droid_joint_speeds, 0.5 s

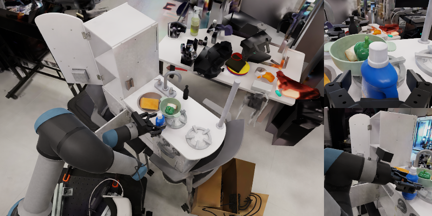R joints -207 -48 119 -231 -104 4, 635 -242 342, 71 -63 -31, -66 -75 0, 76. Camera 47 -404 1304, 56 14 -81, 24 -97 -1

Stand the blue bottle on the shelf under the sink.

[0.00, 0.00, 0.00, 0.01, 0.00, 0.00, 0.62]
